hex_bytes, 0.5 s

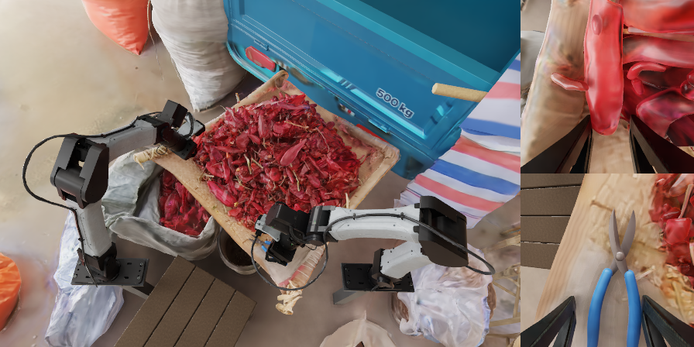R 60 890 253, -42 91 -4, 40 23 89, 60. L -223 898 605, 24 92 31, 79 0 -62, 36. Camera 1428, 2 87 50, 100 -3 0

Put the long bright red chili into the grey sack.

8077F37FC8018057FB7868088097FF7FF7FB7EBB4A
